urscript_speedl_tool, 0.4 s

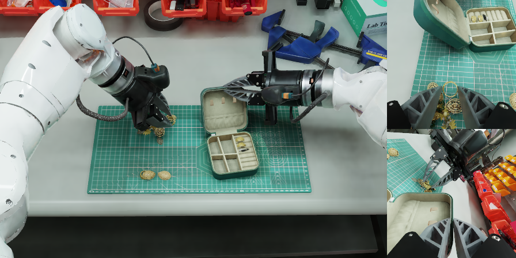R 76 752 631, -90 33 27, -8 -76 65, 4. L -55 805 589, 53 85 2, 4 0 -100, 21. Camera 850, 0 82 57, 100 0 0

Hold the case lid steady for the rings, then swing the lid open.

speedl(in_tool([0.000, 0.000, 0.000, 0.00, 0.00, 0.00]), a=5) # right
rq_move(255) # right
speedl(in_tool([0.077, 0.089, 0.019, 0.07, 0.09, -0.11]), a=5) # left
rq_move(203) # left
